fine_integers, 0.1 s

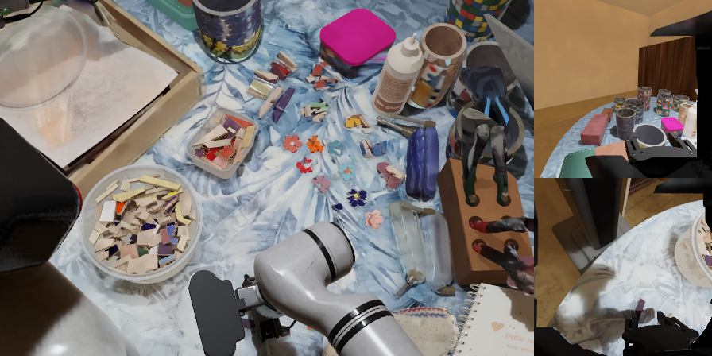R 216 -115 36, -6 18 -98, 56 82 11, 41. L 426 311 241, 92 -29 -27, -30 -95 1, 62. Camera 70 -263 959, 31 27 -91, 65 -76 0
21624,-11503,3646,-8692,-28907,-2344,4078,42582,31071,24128,23377,-3476,17672,6200

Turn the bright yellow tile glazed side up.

22790,-11687,4185,-3589,-29850,-4074,4428,42582,31071,24128,23377,-3476,17672,6200
